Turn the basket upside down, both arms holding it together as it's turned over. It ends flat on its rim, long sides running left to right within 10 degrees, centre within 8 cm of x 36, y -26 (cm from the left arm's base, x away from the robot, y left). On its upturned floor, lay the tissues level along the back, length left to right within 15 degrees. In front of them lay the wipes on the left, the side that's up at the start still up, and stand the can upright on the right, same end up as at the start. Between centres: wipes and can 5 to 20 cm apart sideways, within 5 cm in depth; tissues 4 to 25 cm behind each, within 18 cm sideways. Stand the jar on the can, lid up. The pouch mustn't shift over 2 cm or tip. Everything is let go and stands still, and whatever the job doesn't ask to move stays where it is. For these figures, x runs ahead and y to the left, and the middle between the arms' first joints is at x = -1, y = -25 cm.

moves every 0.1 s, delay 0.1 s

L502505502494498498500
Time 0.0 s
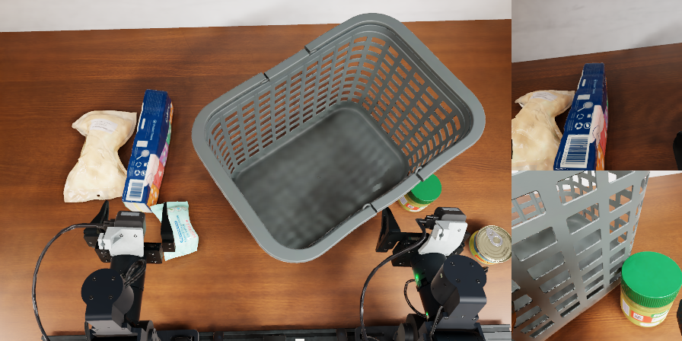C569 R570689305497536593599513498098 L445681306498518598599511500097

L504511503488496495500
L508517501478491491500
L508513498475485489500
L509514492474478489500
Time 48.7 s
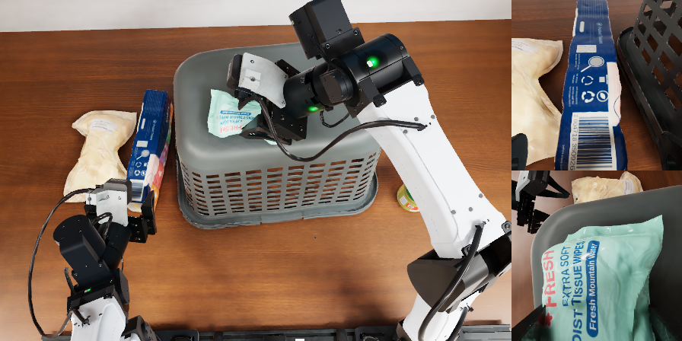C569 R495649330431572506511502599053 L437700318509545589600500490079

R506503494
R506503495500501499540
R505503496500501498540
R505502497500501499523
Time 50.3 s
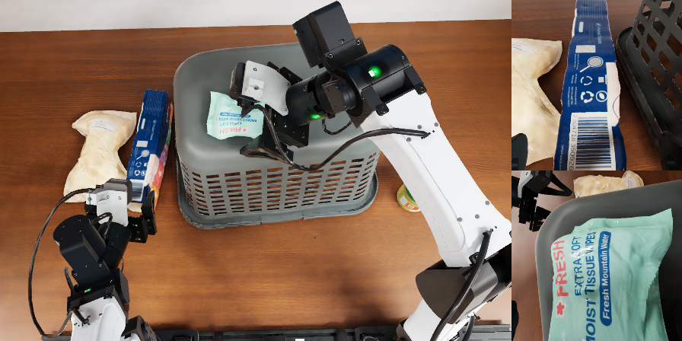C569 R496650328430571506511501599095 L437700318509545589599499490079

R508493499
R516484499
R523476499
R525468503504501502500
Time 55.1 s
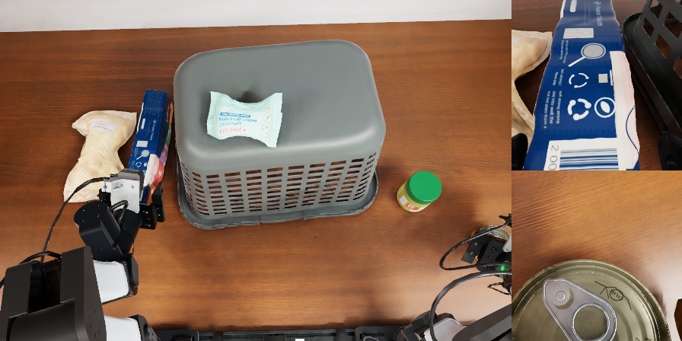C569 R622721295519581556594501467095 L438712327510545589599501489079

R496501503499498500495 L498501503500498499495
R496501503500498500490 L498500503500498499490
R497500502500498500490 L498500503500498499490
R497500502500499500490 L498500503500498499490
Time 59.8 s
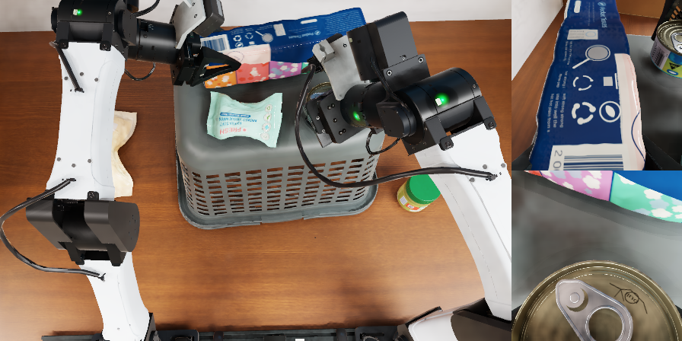C569 R526648335469583546584502554074 L492639354589544516520497402047

R501487504504502502490 L504490496503505494490
R501487504504502501490 L504492496502504494490
R501487504504501501490 L503492496501504494490
R501487503504501501490 L503493496501503495490
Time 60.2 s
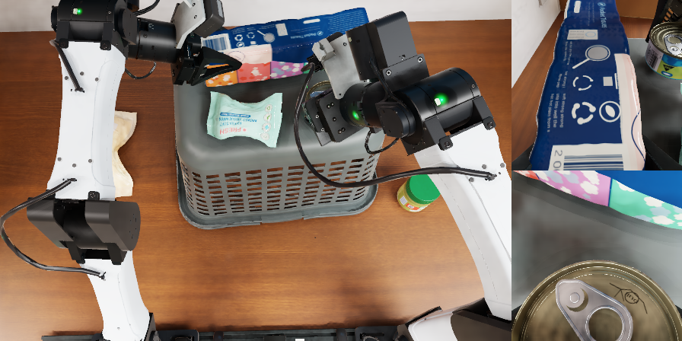C569 R526646336469583547585501553074 L493638354590541515517499401047

R500491502503501501490 L502496498500502497490
R500495501 L501498499
R500496501
R500497500
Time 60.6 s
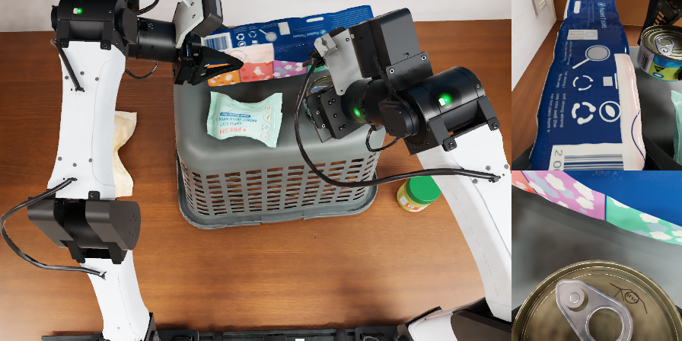C569 R527645336469582549585501552074 L493637353591538513514499401047

R500497500
hold
hold
hold
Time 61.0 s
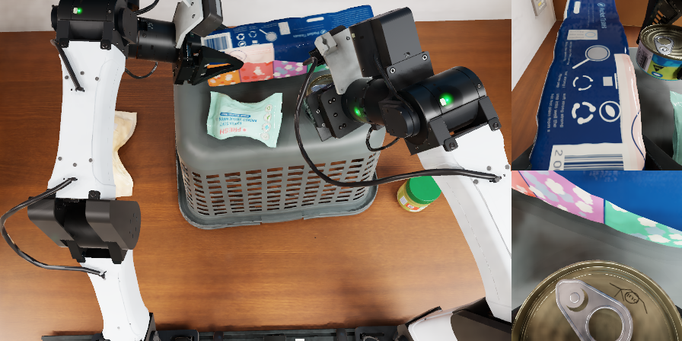C569 R526645336469581549585501552074 L493636353592538513514499401047

hold
R500506498 L500506501500500503490
R500513498 L501511502499500506490
R501520495 L500515503500499506490
R502524493497499499490 L501516503501499506490
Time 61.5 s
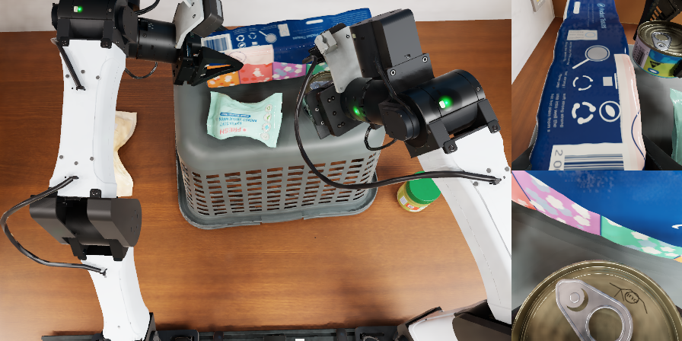C569 R526645338468579552585500552074 L493638353591540512515498401047

R502521494497500499490 L501514500500499505490
R502517494497500499490 L501509497500500504490
R502512494497499499524 L501503496501500502532
R501509494497499499524 L501501496502500502532
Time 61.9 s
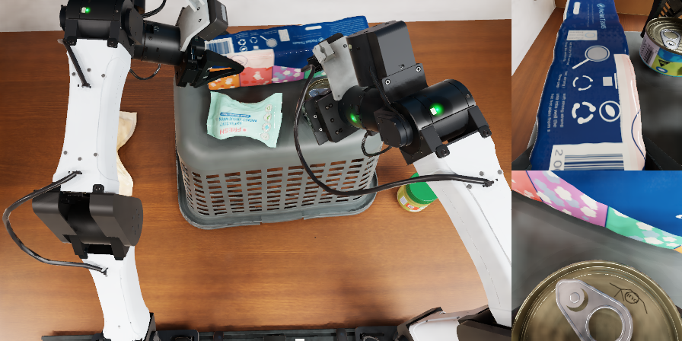C569 R526649337468580551585500552082 L493642355589543513515498401060

R502509494498499499515 L501501495501500502518
R501510494497500499500 L500499494
R501511494497499499500 L500498494
R501511495497499498500 L500498494
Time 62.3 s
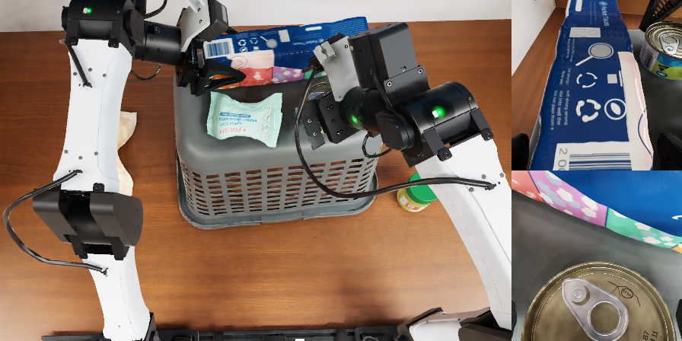C569 R526649337468579552585500552097 L493643355589543512515498401077

R501508497497500499500 L500497495
R500505498 L500497496
R500503498
R500503499
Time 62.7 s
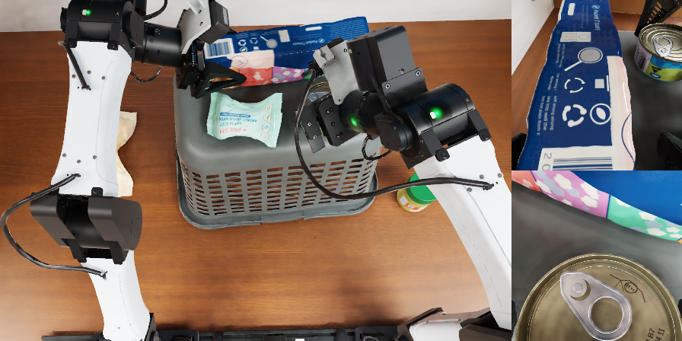C569 R526650336469580550585500552097 L494642353589543512515499401077

L499503502
L500502501
L500502501
hold
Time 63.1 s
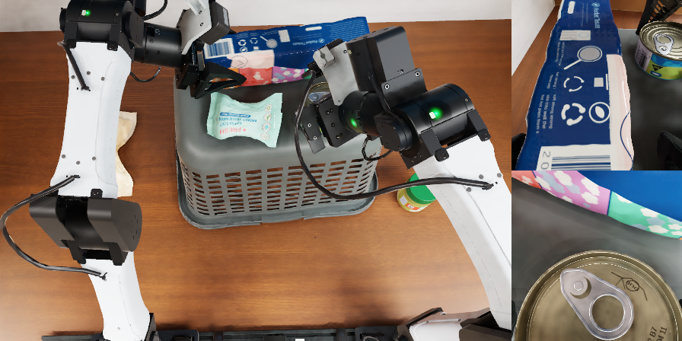C569 R526651336469581550585500552097 L493642353589544513515499401077

hold
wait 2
R504492494 L495498499500499499500
R508482488 L490496499500499498500
R511471485 L486494498501498497500
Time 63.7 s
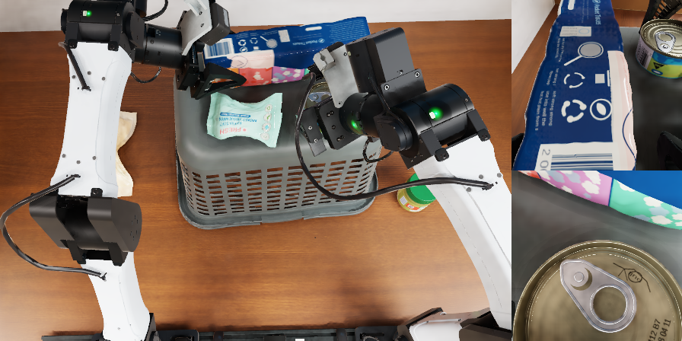C569 R527652334470583547585501552097 L493643353589544513515499401077

R512457486507501503500 L484491497501498496500
R525462476509505505500 L480489497501497496500
R537471466509508506500 L479489498501497495500
R554500463507514504500 L479491497501497495500
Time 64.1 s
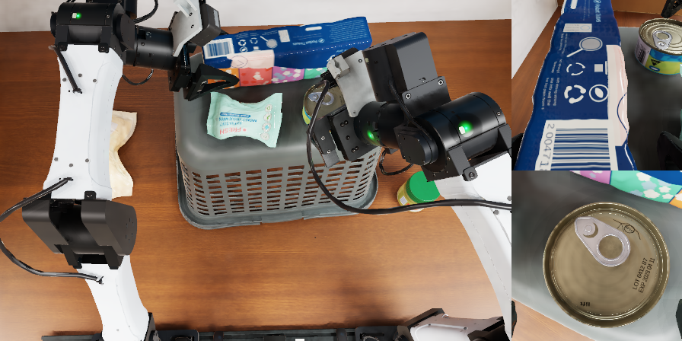C569 R532645326470582549586501551097 L490641353589543515517499401077

R560526467505518503500 L479492496500497495500
R560549477504520501500 L477492496501497496500
R558558484504520501500 L476493495501496496500
R555563490505519500500 L472496494501495497500
